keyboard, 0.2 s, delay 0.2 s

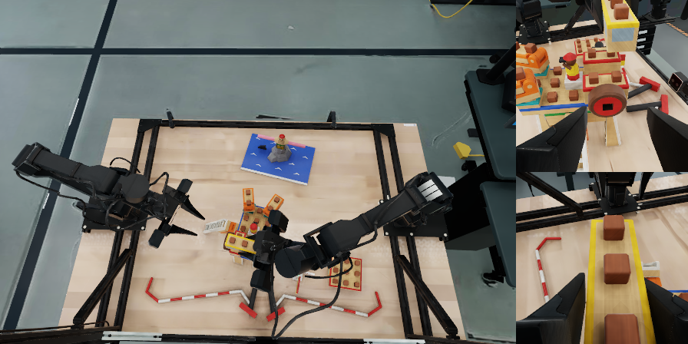R -32 788 160, -83 51 23, 27 0 96, 31. L -166 798 217, 85 41 -34, -37 0 -93, 42. Camera 1034, 0 91 42, 100 0 0

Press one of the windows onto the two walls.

R> f6 x31
